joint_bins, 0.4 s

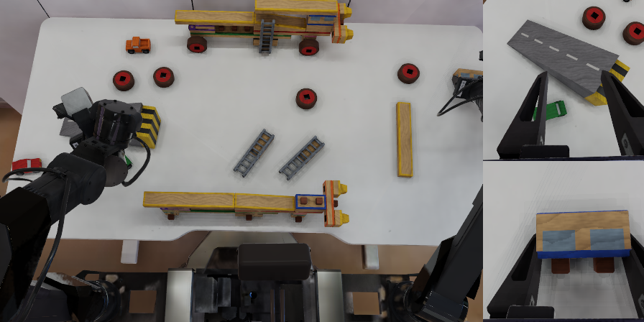R joints -26 147 -84 -20 14 -12, 535 -544 14, 74 -10 -67, -13 -99 0, 63. L joints -21 89 -44 5 35 -39, 328 304 203, 68 34 -65, 48 -88 5, 47. Camera -1 33 954, 32 0 -95, 0 -100 0

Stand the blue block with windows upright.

129 128 128 128 127 129 57 128 128 128 128 128 128 125
